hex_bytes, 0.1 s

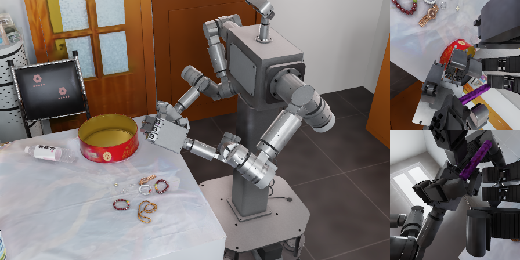R -137 1011 1501, 3 -45 -89, 27 -86 44, 37, tips -60 -68 136, -67 -111 133, -44 -130 133, -5 -90 64. L -142 1012 1496, -16 44 88, -99 -6 -16, 54, tips -57 77 132, -70 146 128, -38 152 127, -11 105 32. Base. Camera 1271, 0 56 83, 100 0 0

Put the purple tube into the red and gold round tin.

8008008007FE7F5806F7B80080080080080080081284B7978008008008008008008008008009A3800800800800800800800800800800800800800800800
